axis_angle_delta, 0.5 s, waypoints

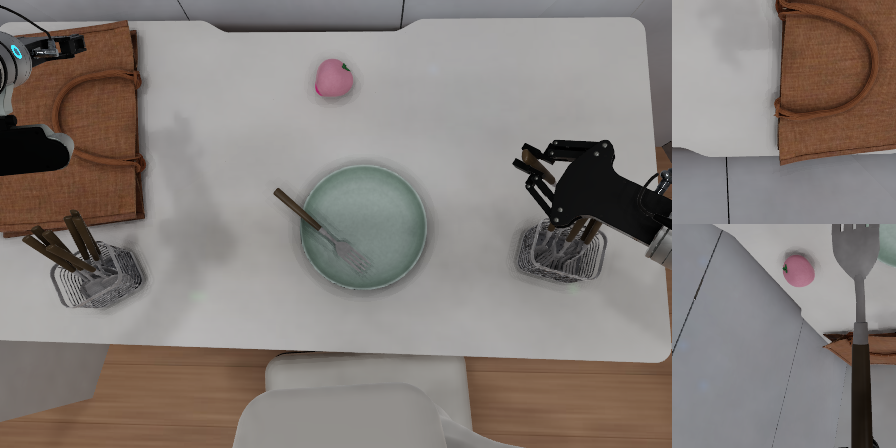R 317 -171 371, 59 74 -34, -81 52 -28, 12. L 506 389 303, 58 20 -79, -11 98 17, 61. Camera 158 -9 889, 18 6 -98, -1 -100 -6

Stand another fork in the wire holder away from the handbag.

right position: -0.9 -10.1 1.2; rotation: 0.61 0.10 -0.78 34.4; gripper: 0.9
left position: 0.0 0.0 0.0; rotation: -0.40 0.43 0.80 0.1; gripper: 6.2
